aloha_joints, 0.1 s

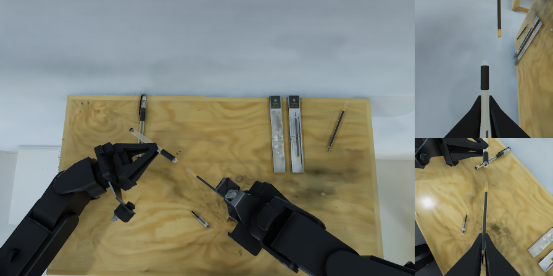R joints -55 52 83 -123 -63 -16 45, 359 -106 152, 36 52 -78, 82 -57 0, 3. L joints 19 -24 -39 80 -45 6 37, 455 42 113, 44 -89 12, -15 -21 -97, 10. Camera 312 -73 826, 23 2 -97, 3 -100 -1
[0.331, -0.418, -0.677, 1.402, -0.779, 0.101, 0.639, 0.10, -0.960, 0.914, 1.449, -2.155, -1.096, -0.285, 0.783, 0.03]

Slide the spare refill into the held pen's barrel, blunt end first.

[0.331, -0.419, -0.674, 1.408, -0.774, 0.099, 0.636, 0.00, -0.970, 0.909, 1.439, -2.163, -1.097, -0.284, 0.781, 0.00]
